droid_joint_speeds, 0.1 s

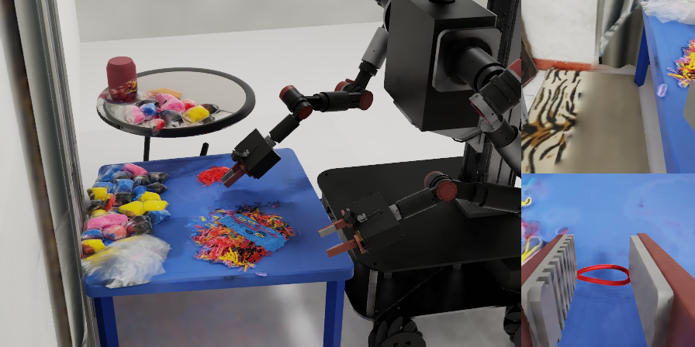R joints 124 -108 -111 -66 -20 55 22, 556 -57 62, 77 11 -62, 14 -99 0, 23. L joints -49 -89 107 -141 28 34 -20, 390 397 141, 93 -1 -37, -1 -100 1, 70. Camera 810 1720 1118, -17 -85 -50, -98 19 0

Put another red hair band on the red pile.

[0.00, -0.07, 0.18, 0.11, -1.11, 0.24, 1.15, 0.74, 0.00, 0.00, 0.00, 0.00, 0.00, 0.00, 0.00, 0.00]
